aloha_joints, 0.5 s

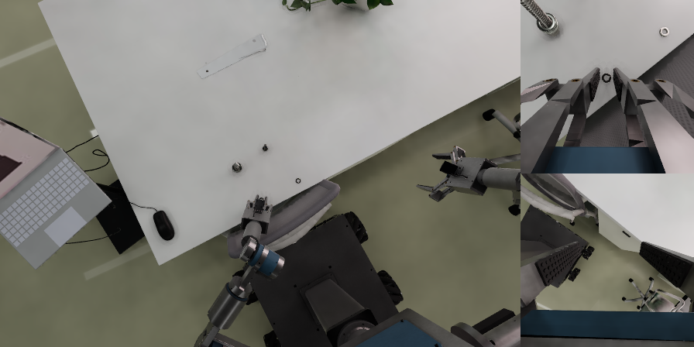R joints 144 -46 -94 -117 71 140 2, 347 -414 231, 25 3 -97, 57 -81 12, 93. L joints -112 -92 148 -93 -9 83 -22, 513 55 28, 33 -28 -90, -63 -78 1, 23. Camera 440 86 1205, 13 -6 -99, -46 -89 -1
[-1.959, -1.614, 2.578, -1.622, -0.153, 1.440, -0.376, 0.25, 2.506, -0.811, -1.646, -2.047, 1.232, 2.447, 0.035, 1.00]

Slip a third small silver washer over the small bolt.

[-1.938, -1.633, 2.556, -1.597, -0.129, 1.424, -0.349, 0.16, 2.506, -0.811, -1.646, -2.047, 1.232, 2.447, 0.035, 1.00]
